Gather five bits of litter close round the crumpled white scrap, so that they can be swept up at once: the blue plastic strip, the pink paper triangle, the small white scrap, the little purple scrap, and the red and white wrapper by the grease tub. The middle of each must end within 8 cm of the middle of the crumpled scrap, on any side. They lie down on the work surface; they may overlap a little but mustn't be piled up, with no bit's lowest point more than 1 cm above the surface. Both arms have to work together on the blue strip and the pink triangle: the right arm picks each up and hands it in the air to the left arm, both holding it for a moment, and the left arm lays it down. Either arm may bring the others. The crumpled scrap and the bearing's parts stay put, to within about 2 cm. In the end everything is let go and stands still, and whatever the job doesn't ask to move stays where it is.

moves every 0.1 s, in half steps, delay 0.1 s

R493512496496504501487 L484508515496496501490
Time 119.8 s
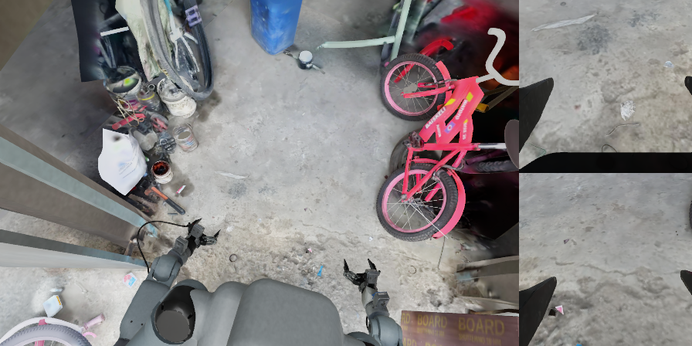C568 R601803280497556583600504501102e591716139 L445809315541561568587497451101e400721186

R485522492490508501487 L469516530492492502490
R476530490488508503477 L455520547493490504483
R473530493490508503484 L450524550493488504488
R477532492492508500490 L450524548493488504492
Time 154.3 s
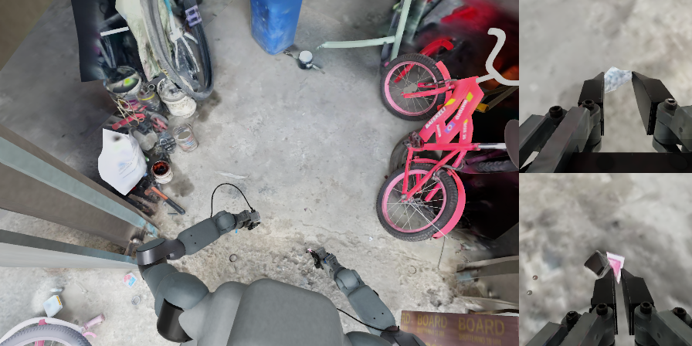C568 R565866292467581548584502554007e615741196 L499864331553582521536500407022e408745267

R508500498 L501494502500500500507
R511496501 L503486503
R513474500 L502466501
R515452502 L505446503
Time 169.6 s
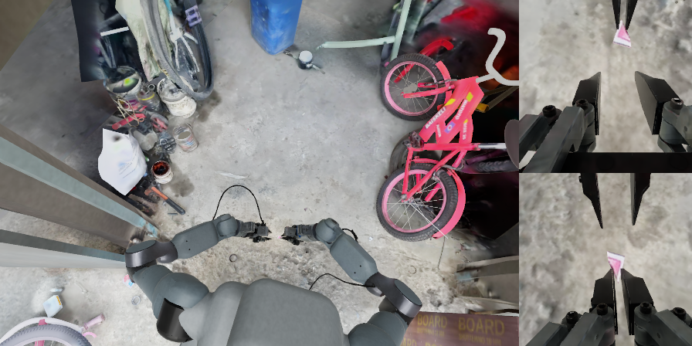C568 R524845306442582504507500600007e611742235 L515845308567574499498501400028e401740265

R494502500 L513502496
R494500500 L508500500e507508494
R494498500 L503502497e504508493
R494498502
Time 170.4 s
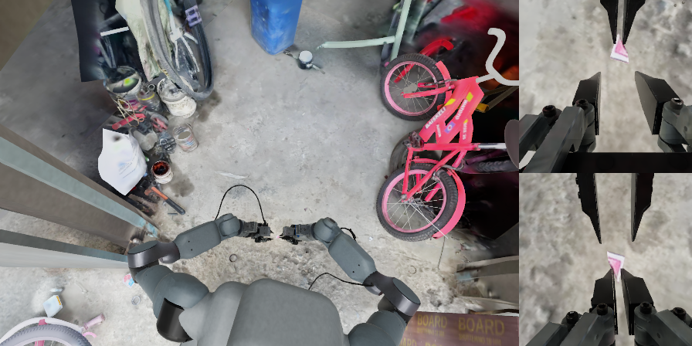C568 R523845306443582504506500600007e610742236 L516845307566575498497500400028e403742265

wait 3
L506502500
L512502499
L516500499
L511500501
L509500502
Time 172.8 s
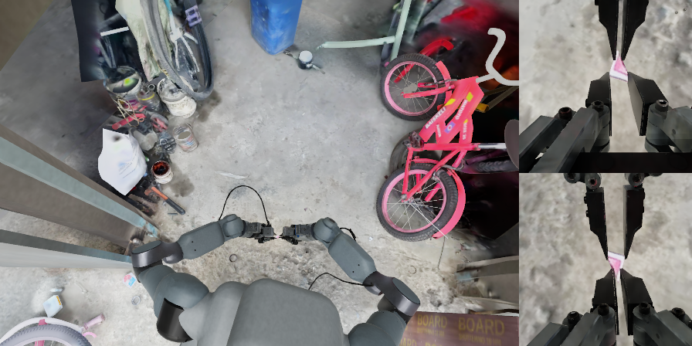C568 R523845306443582504505499600006e610742236 L520845307566575498497500400014e405744265

hold
hold
R500500500500500500514
R500500500500500500514
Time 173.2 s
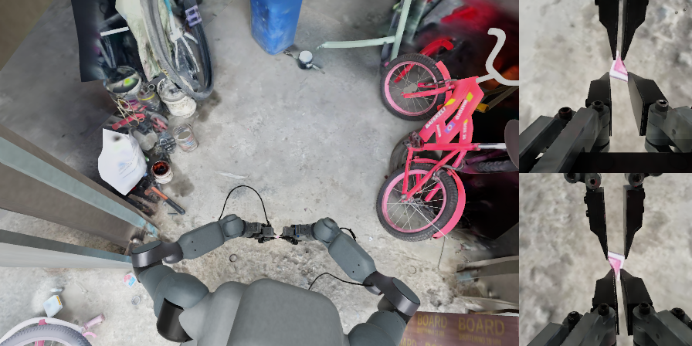C568 R523845306443582504505499600006e610742236 L520845307566575498497500400014e405744265

R500500500500500500511
hold
hold
hold
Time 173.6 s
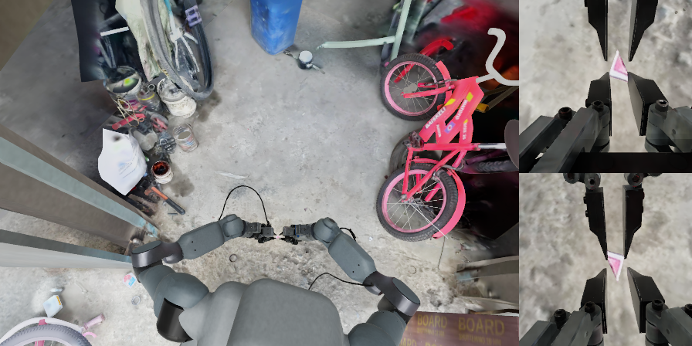C568 R523845306443582504505499600019e610742236 L520845307566575498497500400014e404743265

hold
R504500501 L475500501500492500500
R511500501 L451502502502486499500
R513498502498504501500 L430506502502484499500
R516498504498510499500 L430504502500484500500
R514498504498514499500 L426504503500484500500
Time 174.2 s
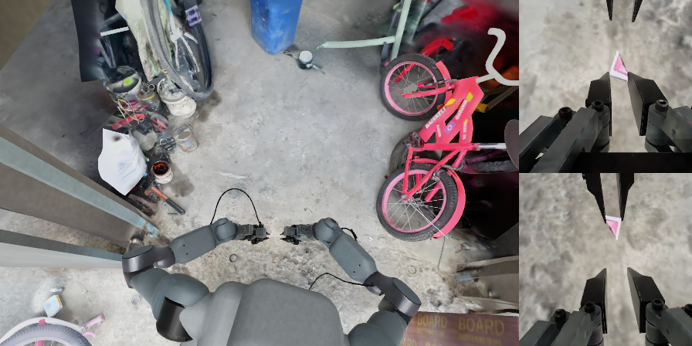C568 R524846306443582504507500600019e610742235 L510846308567574505506501400014e399740261

R506500498498510501500 L454502501502490499500
R506498500500512500500 L452506502501490502500
R510498505499516498500 L445504504502486499500
R511498503498518499500 L423510506502484499500
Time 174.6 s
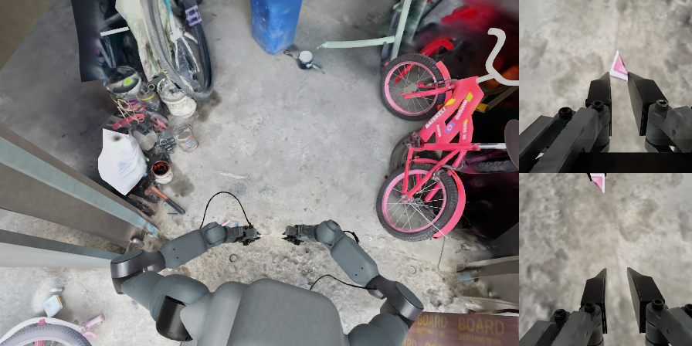C568 R527846307444583509516501599019e611742232 L499846308566574512515502401014e393736256

R507496502498512501500 L448510499500490500500
R509498503498514501500 L447514503501490502500
R514498511498518499500 L440514507502486499500
R517498508498520499500 L420524505501484502500e482486468
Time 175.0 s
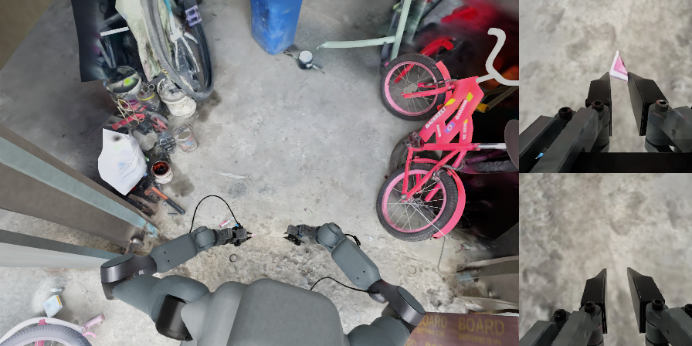C568 R529846308446583513527502596019e612742229 L488848309566573518523503403014e388731252

R510496505498512501500 L446518501501488502500e491494476
R512498507498514499500 L451520502501486502500
R519498515498522499500 L443526504502482499500
R516498512498520499500 L440530503501484502500
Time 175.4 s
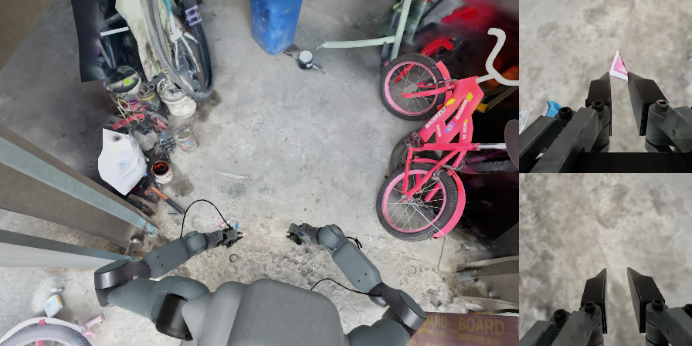C568 R532846310449584519539503592019e612743226 L476851310563573525533504406014e386730248

R519500513498522499500 L450538500501486502500
R521498521498526499500 L458542506502484499500
R524498524498530499500 L468546499498488501500
R523496527498530499500 L480540497
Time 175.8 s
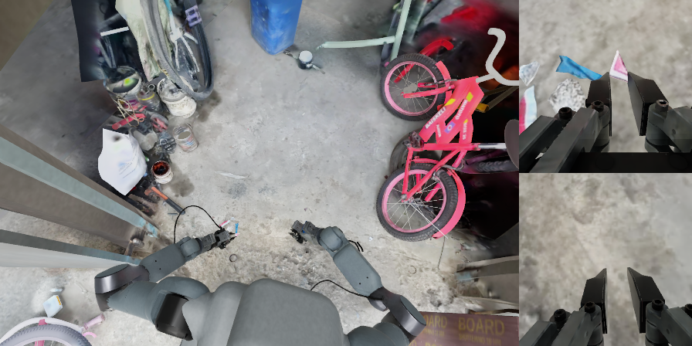C568 R537846314455585526554504584019e611745222 L467859310560573532543505410014e387731245

R518498524496530499500 L494524502
R516498526496530499500 L498516501
R516498526498530499500 L501508498500500500514
R517498528498530499500 L502504499500500500511
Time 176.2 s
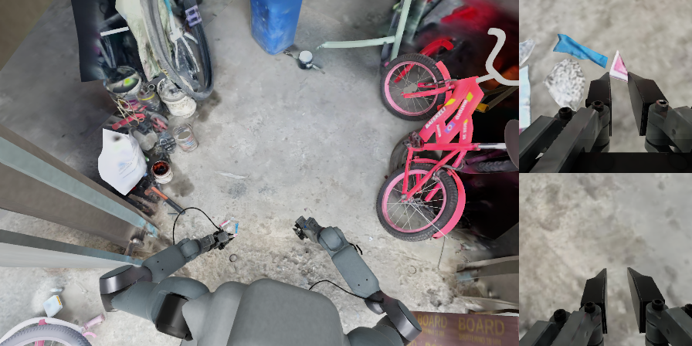C568 R542846319463587532572504570019e609747219 L465863310559573533544504410016e388733244

R516500526498530499505 L500492500500500500508
R517500528498530499505e520480534 L500480500
R521502527495528497505e531470549 L492468507500488500500
R527502527496526493500 L486460515500478500500
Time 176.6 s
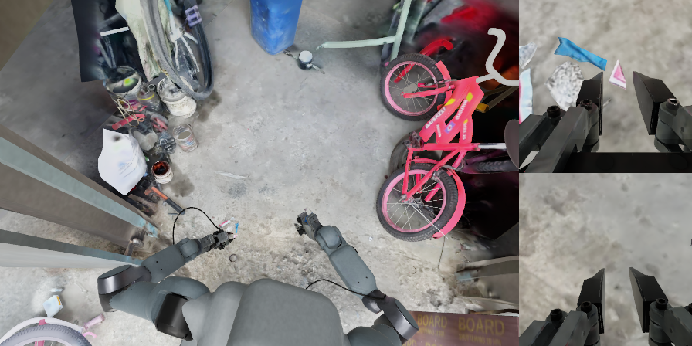C568 R545846325471588538586506551023e607748221 L465861311559573534546504411024e387732244

R525504528496528495500 L482456518499470498500
R520506525497526497500 L476452526499464498500e483478463
R517506528497528497500 L469456528499462498519e487482462
R515506529497528497500 L466456533499460498519
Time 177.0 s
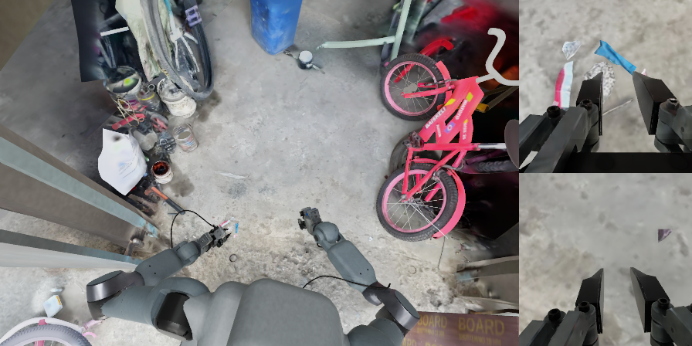C568 R551847331483590540595504532024e608746227 L459852315549573546565504424027e383727239

R515506529497528497500 L462462534498462499531
R517508530498530499500 L463462536499462498522
R517508530498530499500e477508528 L461464539499462498532
R517512528496530499500e479504533 L463466536499462498522
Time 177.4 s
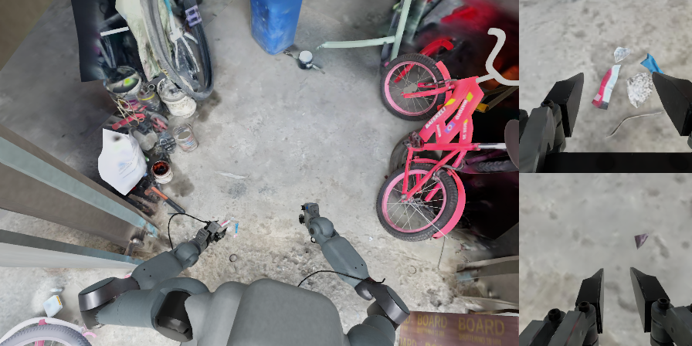C568 R555849336493591541599502511024e602749231 L450845322535574558584503446061e382724234

R519512530496528495500 L467466535499462498532
R515514529497530497500 L469468530499462498522
R512518526496532499500e469504536 L473468529499460498518e519522465
R514520521496530499500e479496542 L478470525499464498508e523528464
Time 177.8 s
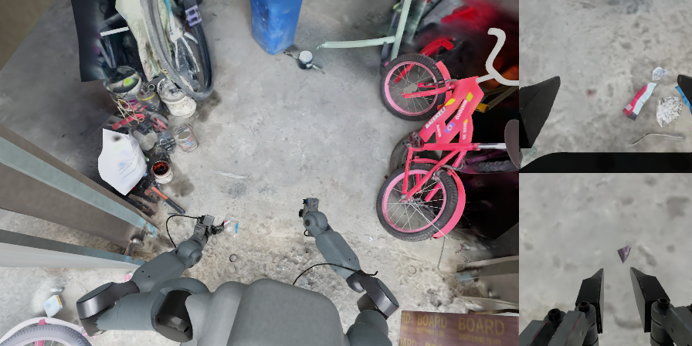C568 R558851342504592539599500489024e596751236 L442839329517574565596502472094e383725230

R513512517499516496500 L490480515499478496500
R506514513499514498500 L489482514499478498500
R505518509498518499500 L486482510500476500500
R503516510498518499500e485492534 L497482509501478498500
